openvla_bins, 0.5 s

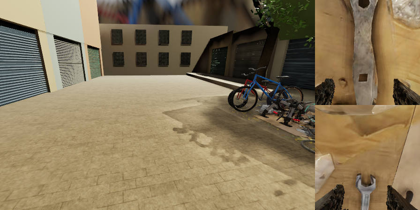R 2720 314 2810, -5 97 23, 14 23 -96, 45. L 2747 243 2997, 20 93 32, 27 26 -93, 63. Camera 1131, 0 -96 -28

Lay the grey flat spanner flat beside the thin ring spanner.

128 128 128 128 128 128 124 128 128 128 128 129 128 168
